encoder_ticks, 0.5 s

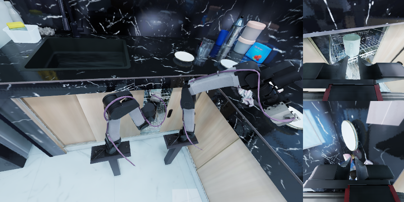R joints -123 71 110 -73 -9 81, -99 -496 72, -31 -78 -54, 15 53 -84, 14. L joints -70 97 25 85 -46 11, 249 -79 -187, 91 -38 16, -39 -92 -1, 33. Camera -331 150 416, 65 -24 -72, -22 -97 11
652,2850,3296,1220,1941,2964,14,1251,3150,2334,3019,1523,2168,33

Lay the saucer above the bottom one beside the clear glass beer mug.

653,2859,3232,1283,1940,2998,15,1251,3150,2334,3019,1523,2168,34
